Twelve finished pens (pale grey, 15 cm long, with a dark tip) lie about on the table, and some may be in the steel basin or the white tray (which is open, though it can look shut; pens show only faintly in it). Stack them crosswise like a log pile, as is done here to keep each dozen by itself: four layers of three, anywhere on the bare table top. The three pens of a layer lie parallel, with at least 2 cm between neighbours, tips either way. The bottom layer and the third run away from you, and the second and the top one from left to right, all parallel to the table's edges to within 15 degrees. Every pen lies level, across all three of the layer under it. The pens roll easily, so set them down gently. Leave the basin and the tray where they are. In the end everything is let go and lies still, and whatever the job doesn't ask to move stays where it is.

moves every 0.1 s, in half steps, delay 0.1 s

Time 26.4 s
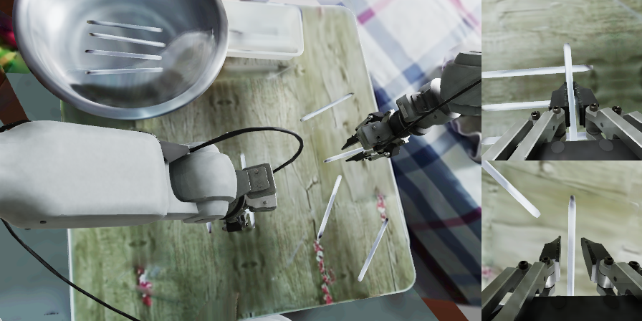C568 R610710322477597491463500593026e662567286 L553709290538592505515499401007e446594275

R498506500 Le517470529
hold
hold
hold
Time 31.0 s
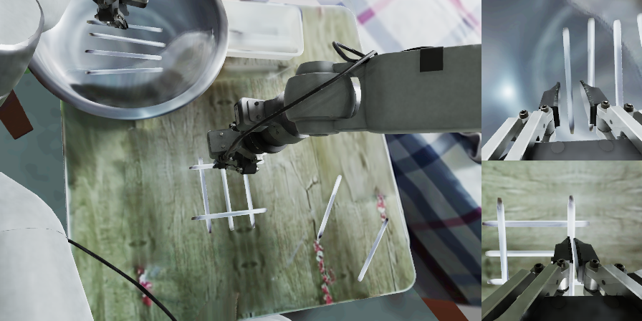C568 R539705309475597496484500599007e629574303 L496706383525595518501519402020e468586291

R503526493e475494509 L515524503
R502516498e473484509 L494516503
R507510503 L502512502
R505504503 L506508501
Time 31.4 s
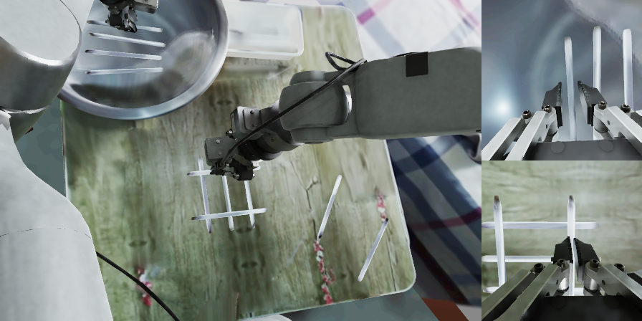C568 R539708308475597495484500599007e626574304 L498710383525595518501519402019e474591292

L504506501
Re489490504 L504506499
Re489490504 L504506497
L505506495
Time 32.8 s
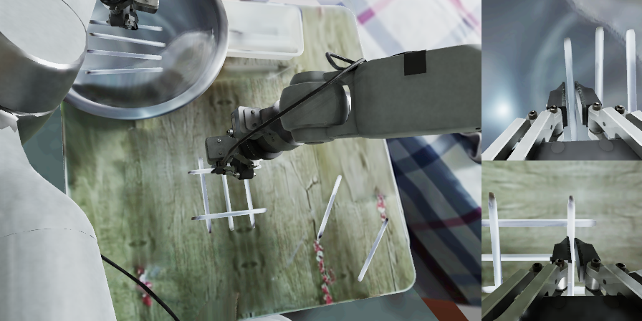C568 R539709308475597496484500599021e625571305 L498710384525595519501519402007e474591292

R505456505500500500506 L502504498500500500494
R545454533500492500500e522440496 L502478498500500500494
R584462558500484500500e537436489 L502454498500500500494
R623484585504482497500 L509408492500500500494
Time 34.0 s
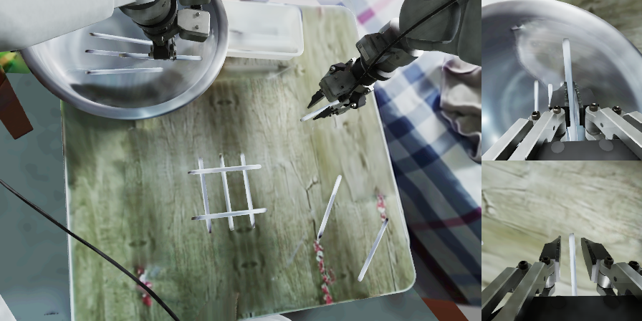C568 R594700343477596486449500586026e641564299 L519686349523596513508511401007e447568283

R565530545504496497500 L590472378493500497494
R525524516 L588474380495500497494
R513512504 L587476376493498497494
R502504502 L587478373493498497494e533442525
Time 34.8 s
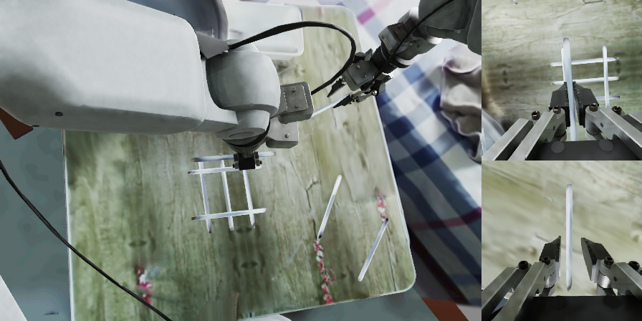C568 R602704349478597487448500585026e640569300 L550683304525597506514503401007e454563287

L512618467492500499494
L490608500
L494580503
L499538504e526504511
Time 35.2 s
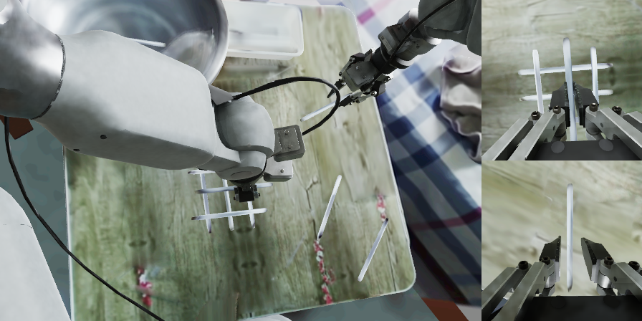C568 R602704348478597487448500585026e640569300 L552702300526597503514499401007e461571291

L496514503e518488511
L496498509
L497498509
L499498506
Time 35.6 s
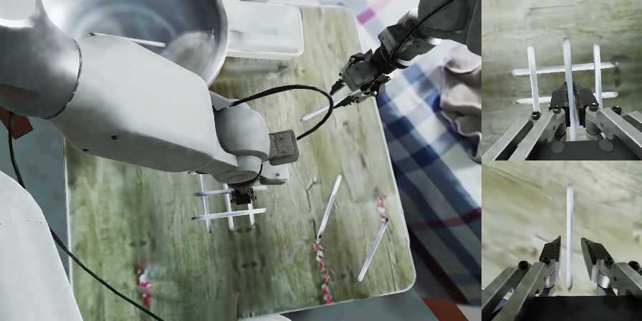C568 R602704348479597487448500585026e640569300 L552704300525597502514499401007e464572292

L499498506
L499498504
hold
hold
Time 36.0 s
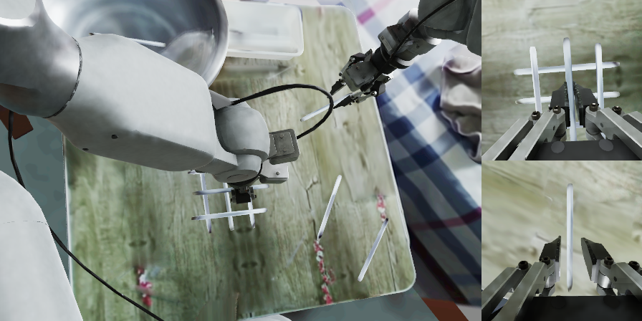C568 R602704348479597487448500585026e640569300 L552704300525597503514499401007e464572292

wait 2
R484512489 L500510500
R467526477 L500520502
R471530477 L500526500e526496511
R487524486 L500524498e531490515
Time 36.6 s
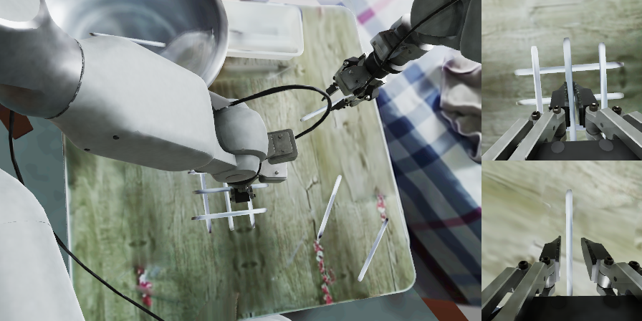C568 R598708346479597487448500585026e639570300 L553707300526597503515499401007e465572293

R500516500 L494516501
R498510502 L494510503
R496508503 L500504500
R498506502 Le516488507
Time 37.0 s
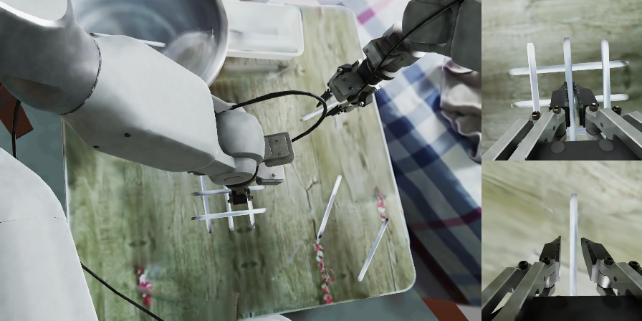C568 R598711345479597487448500585026e638572300 L552709301525597503514499401007e468571294

Le516488507
L496500503
hold
hold
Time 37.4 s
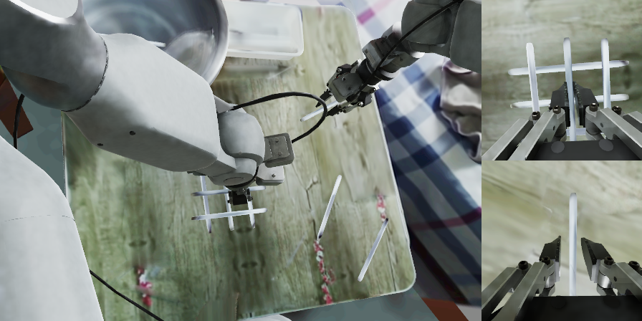C568 R598711346479597487448500585026e638573300 L552709301525597503514499401007e470570295

hold
hold
hold
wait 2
R498500498500500500474 L500500500500500500520
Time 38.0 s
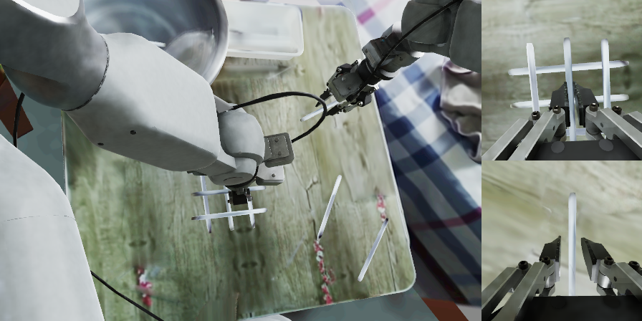C568 R598711346479597487448500585026e638573301 L552709301525597503514499401007e470569295

R498500498500500500474 L500498500500500500520
R500500498498500500483 L500478500500500500517
R500500500498500500494 L500456498500500500505
R500482500500500500494 L496418509
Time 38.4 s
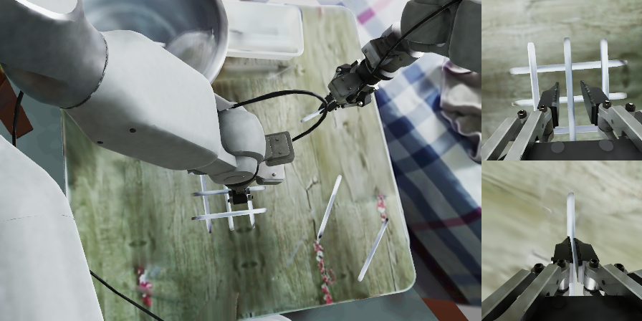C568 R598711346479597487448500585007e639572300 L551705301525597503514499401025e469565294

R500466500500500500494 L491392518502502500500e479402487
R488448492500520500494 L464406559506506499500e478400482
R478442482500540500494 L436436587504508499500
R458454459500554502494 L410468612505504503500
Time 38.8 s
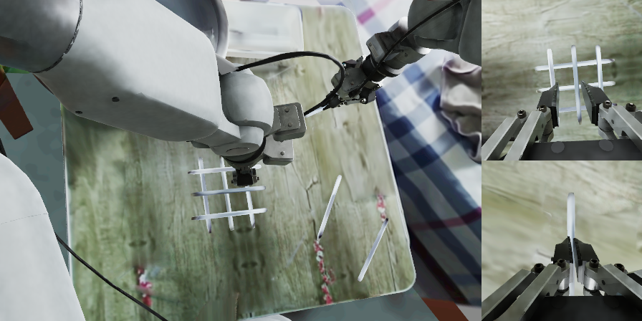C568 R597703345478597491461500592007e644567298 L545688309526597502510499400025e465551292

R442470448498562502494 L412476622506502501500
R435484432496564503494e564504460 L412482618504502501500
R433488435499564504494e562522458 L410484618505504503500
R429492432499566506494 L412482620506504501500
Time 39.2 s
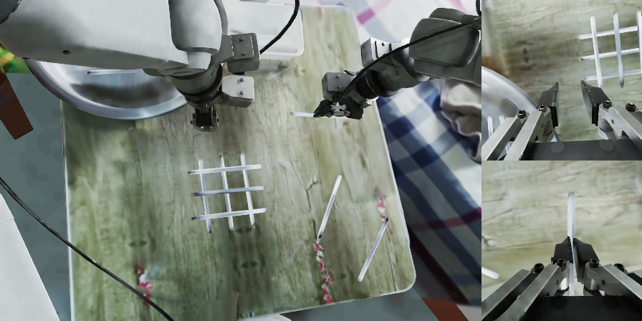C568 R587700337476597504509498600007e655565291 L529684330526597503505501400025e461546289

R430494427497564505494 L410482620506502501500e487514496
R432494427496564503494 L406484621505502503500
R433494431496564503494 L413484617504504501500
R430494429497564505494e492544501 L413484617504504501500
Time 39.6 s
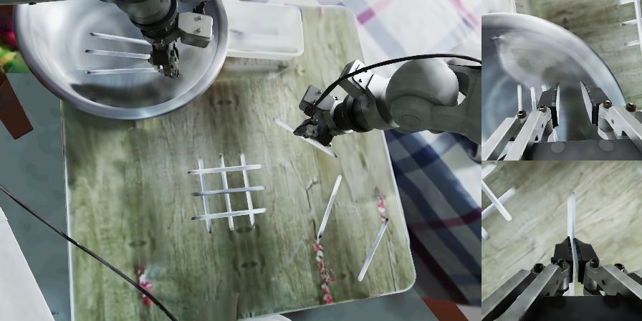C568 R576699326481597515556498583007e660573287 L513680352526597504501504400025e461549289

R433496433499564504494e474540515 L409488616504502501500e509554515
R437496434498564502494 L417524604504502501500e520586521
R437498432498566502494 L433560591504502499500
R438500438498560502494 L462602550502504502500
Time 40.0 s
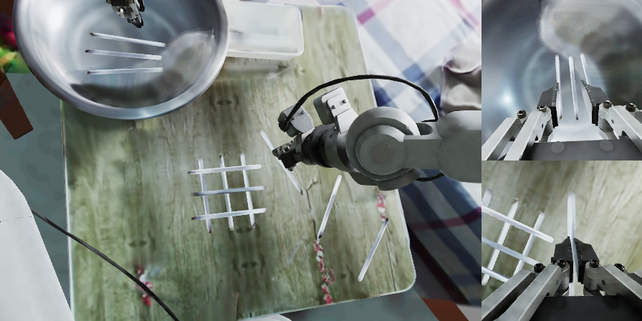C568 R565698315490597524589498545007e655584289 L498683372526596504497505400025e465561292

R440504440497554505494 L481622520
R458512461498540502494 L496604499
R473518474498524502494 L497578496e521580494
R490514492498512500494e487526496 L497536505e507544495
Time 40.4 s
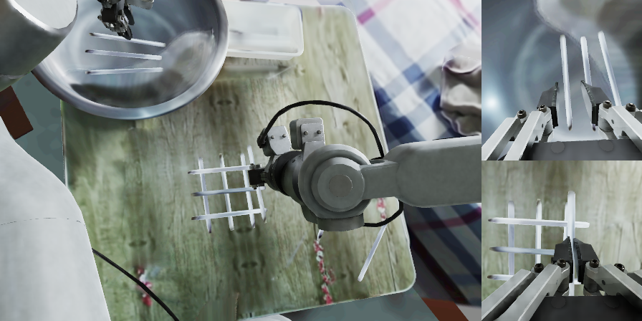C568 R557700306495597525598500518007e647594291 L495702374524597505495506400025e472579295

R498506498 L504512501
hold
hold
hold
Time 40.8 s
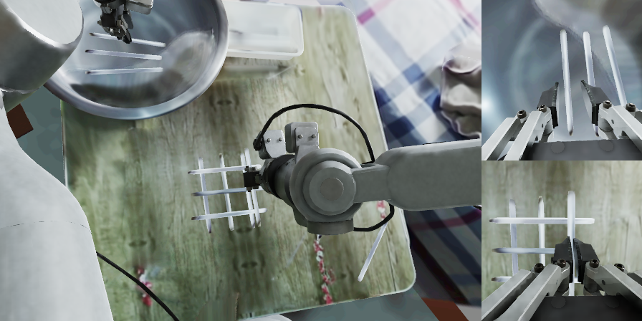C568 R556701305496597524599500517007e645597291 L496704374525597505496506400025e473583294

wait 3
R499514504 L517512505502502500500
R499528508 L536522508
R503530506 L531528503
R504526501 L512526498
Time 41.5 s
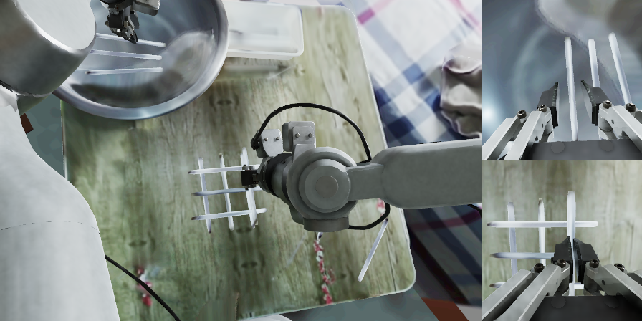C568 R556704307496597524599500516007e645598291 L501707376526596506495507400025e476586294

R502516500 L496520499
R502510500 L500516498
R502506500 L504512497
L502508498
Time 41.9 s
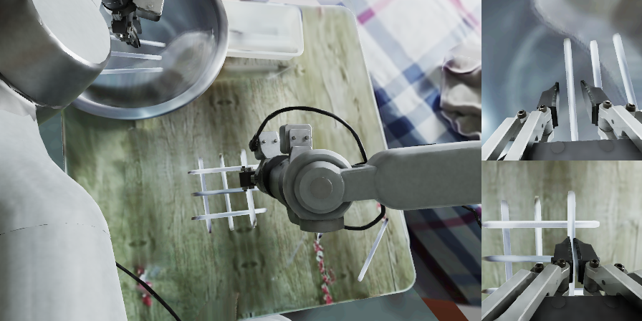C568 R556707307496597524599500516007e644599290 L500710376525597506495507400025e478589294

L502504500
Le506514497
Le504512497
L504502497
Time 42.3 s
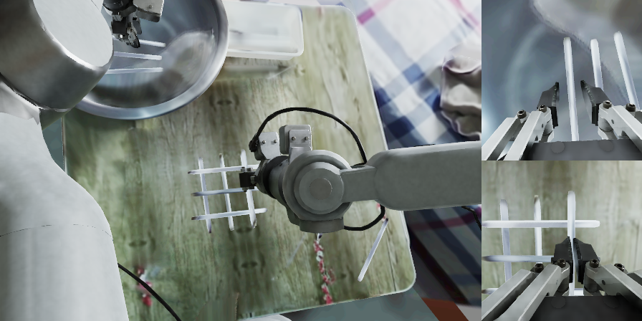C568 R556707307496597524599500516007e644599290 L500710376526596506495507400025e479590294

L498502498
L496502499e506508499
L498502498
hold
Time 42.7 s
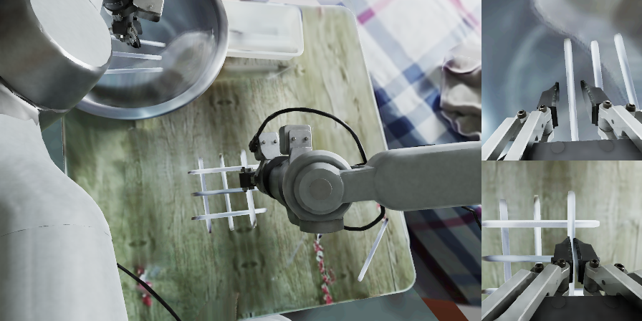C568 R556707307496597524599500516007e644599290 L500710376525597506496507400025e479590294

hold
R500498500500500500520 L500504498498500500475
R500496500500500500520 L500504498498500500475
R504476499500502500517 L500504502500500500484
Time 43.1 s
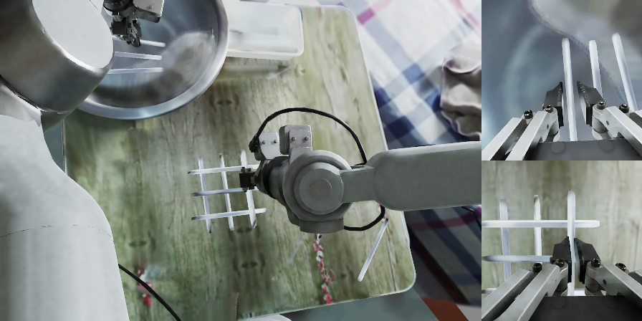C568 R556707307496597524599500516021e645599290 L500710375525597505495506400007e479591294

R506454499500504500506 L502502502500500500494
R549454489502520502500 L502476500500500500494
R593464475502536502500 L502452498500500500494
R629488458498544500500 L505408493500488498494
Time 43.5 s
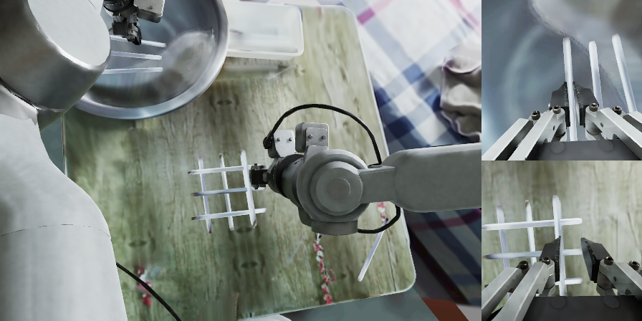C568 R567700305500597526600499501026e652596286 L500707375525597505496506400007e474585293

R628500453498544502500 L510380488500474498494
R630508456498544500500 L538394440498456498494e380390457
R626510453498542500500 L566422403497444496494e377424439
R587518466498532500500e553494434 L592450366495442493494
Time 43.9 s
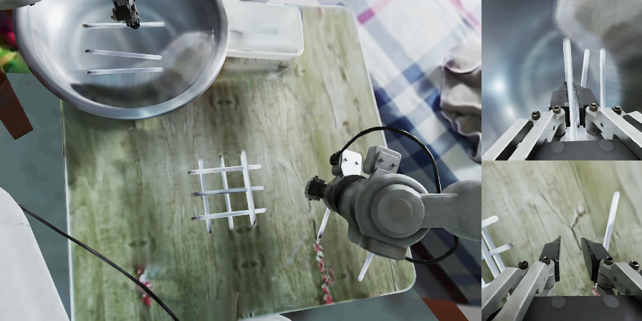C568 R594701298507597525595500470026e668593273 L501690367520597514530507405007e456568288

R555526476498520500500e529506456 L591460362495442493494
R519516493500508502500 L585466363497442492494
R510506500 L581472363497440492494e476474480
L569470364496436499494e490484490
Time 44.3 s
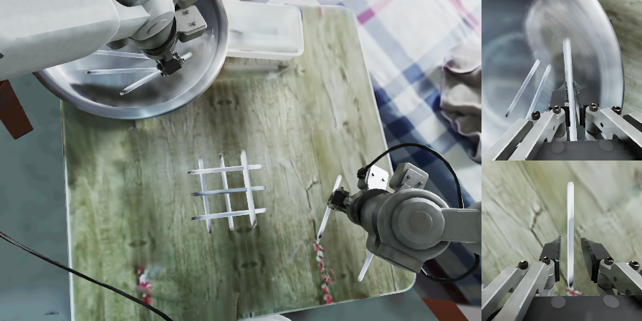C568 R601704294509597523592500462026e674592266 L516683343517596521568504427007e442565278

L567472356496432499494
L574470346495428497494
L576472338493426495494
L573508353493430495494
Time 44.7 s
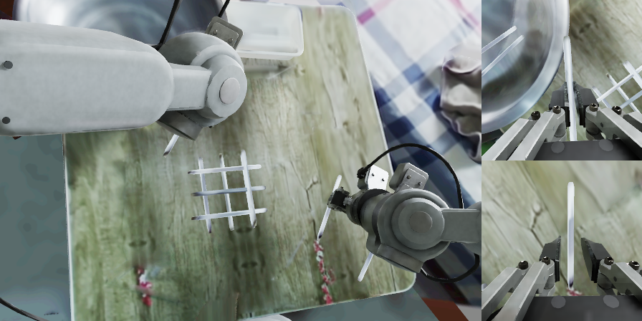C568 R601704294509597523592500462026e674592266 L527678317505596526595503470007e444569279

L566546382497438494494
L537594434497444496494
L519620470497450496494
Re496494509 L500606502498470498494
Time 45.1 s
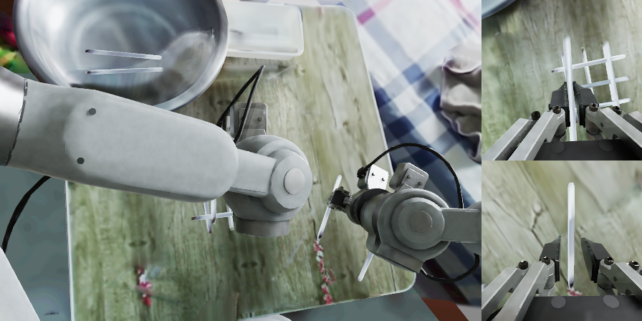C568 R601704295509597523592500462026e674592266 L536692302498597526599500510007e453583284

Re496494511 L498580500498490500494
L497540509
L501516504
L503504508
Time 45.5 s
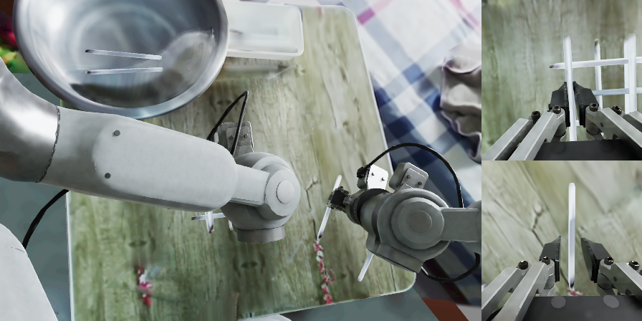C568 R600704295509597523592500462026e674592267 L535702301496597525599500514007e457591284

L503502508
L503502508
L503502508
L503502506
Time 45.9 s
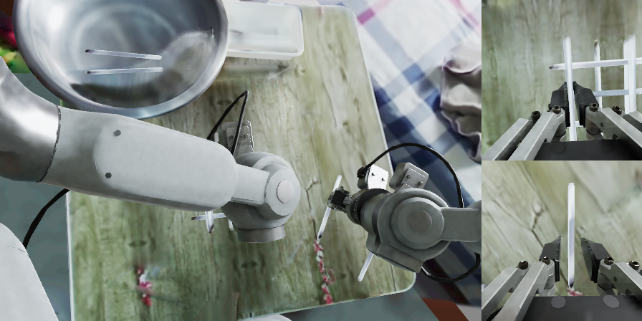C568 R601704295509597523592500462026e674591267 L536702302496597525599500515007e457591284

hold
hold
hold
R509512519 L500512502
R519526539 L500522502
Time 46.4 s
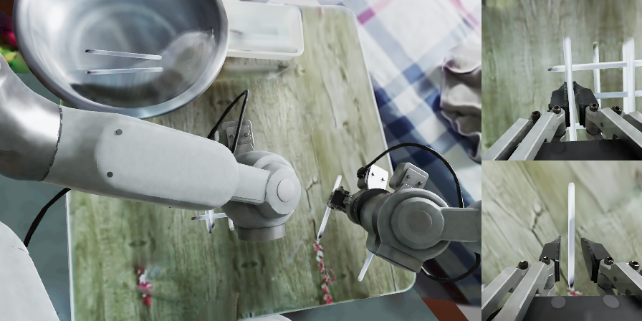C568 R600705295509597523593501462026e674592267 L536702303497597525599500515007e458592284

R519528535 L498526500
R509522517 L498522498
R500516500 L498514498
R502512498 L498510500
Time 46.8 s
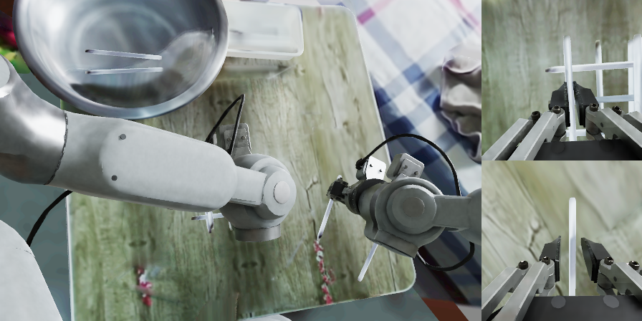C568 R603709300509597523592501462026e673592267 L536707303496597525599500515007e458593284

R502510500 L500504500
R500508498 L498502500
R502506498
R502504498
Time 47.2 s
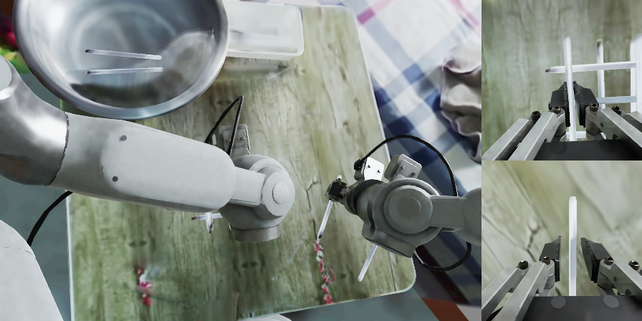C568 R603711300509597523592501462026e673593267 L536707303496597525599500515007e458594284

hold
hold
hold
R500502498500500500474 L500500500500500500520
R502502498500500500474 L500498500500500500520
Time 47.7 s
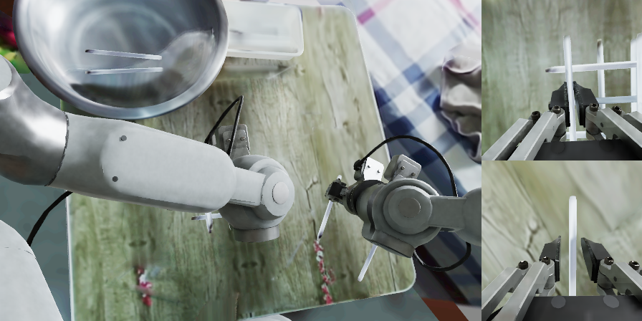C568 R603711300509597523592501462018e673593267 L536707303496597525599500515009e458593284

R500502498500500500483 L500478500500500500517
R500502500500500498494 L500458500500500500505
R500488500500500498494 L498418513502514498500
R500476500500500500494 L494390521502528498500
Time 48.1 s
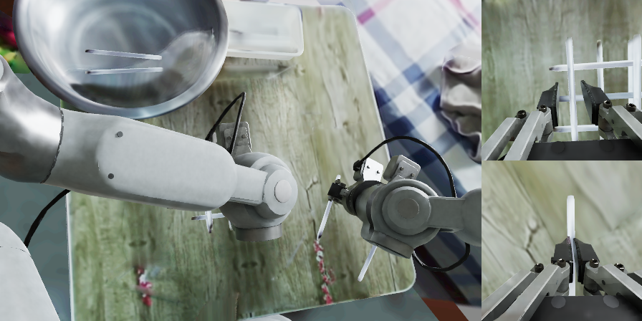C568 R603711300510597523592499462007e673592267 L535700302497597524599500511025e454588283

R490456502500496502494 L466402561502546498500
R480442504500492502494 L447430591502560498500
R445448508500484502494 L417458613504560501500
R419462511500478502494 L412472618504558501500e443440453
